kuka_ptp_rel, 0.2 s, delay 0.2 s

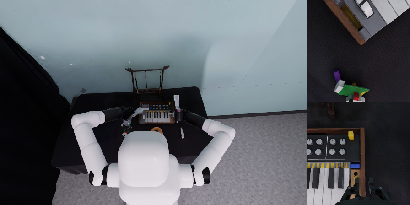R joints 79 44 -102 -92 125 17 -50, 544 -194 84, 55 0 -83, -2 -100 -2, 20. L joints -98 31 126 -87 -128 62 27, 399 189 55, -6 12 -99, -64 -77 -6, 25. Camera -148 -30 1257, 57 1 -82, -1 -100 -1

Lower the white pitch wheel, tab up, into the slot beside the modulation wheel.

R: GRIP(19.1)
L: PTP_REL {A1 0.85, A2 -0.33, A3 0.09, A4 0.83, A5 0.56, A6 -0.11, A7 -0.32}
L: GRIP(24.2)
